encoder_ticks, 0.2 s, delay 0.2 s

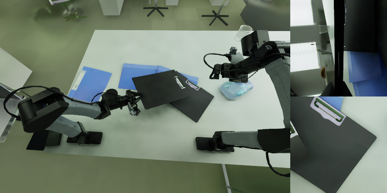R joints 3 80 91 -82 -4 7, 282 -349 255, 32 9 -94, -5 -99 -11, 98. L joints -49 90 22 57 13 93, 233 47 129, 45 -87 -20, -9 17 -98, 6. Camera -85 -1 727, 46 4 -89, 5 -100 -2
2080,2963,3081,1119,2000,2130,98,1486,3077,2298,2695,2193,3102,6

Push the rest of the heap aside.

2188,2992,3024,1156,2013,2300,98,1495,2999,2224,2705,2046,3073,0
